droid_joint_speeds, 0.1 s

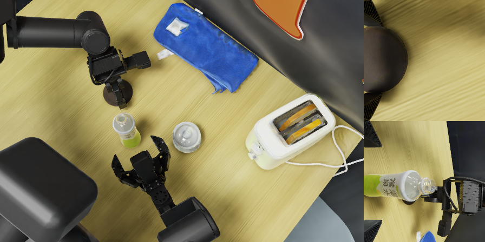R joints -17 -53 57 -140 -38 35 0, 281 65 154, 29 82 -50, 94 -33 0, 108. L joints -67 48 -88 -84 105 68 30, 390 269 -10, 0 0 -100, -45 -89 0, 101. Camera 161 -218 1197, 23 21 -95, 66 -75 0

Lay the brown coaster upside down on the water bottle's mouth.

[0.00, 0.00, 0.00, 0.00, 0.00, 0.00, 0.00, 0.00, -0.02, 0.01, 0.00, -0.02, 0.04, 0.01, 0.02, 0.11]
